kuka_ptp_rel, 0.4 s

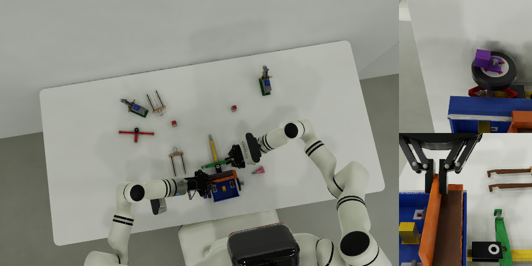R joints 40 107 -110 -51 83 69 -84, 312 -43 25, -8 65 -75, 99 0 -11, 10. L joints -20 -98 114 82 -91 -70 -110, 250 37 104, -9 -77 -63, 99 0 -13, 6. Camera 222 81 1385, 16 -3 -99, -25 -97 -1

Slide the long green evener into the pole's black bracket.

R: PTP_REL {A1 -2.33, A2 -0.46, A3 -0.83, A4 -4.18, A5 -0.95, A6 -0.10, A7 2.11}
R: GRIP(0.0)
L: GRIP(0.0)
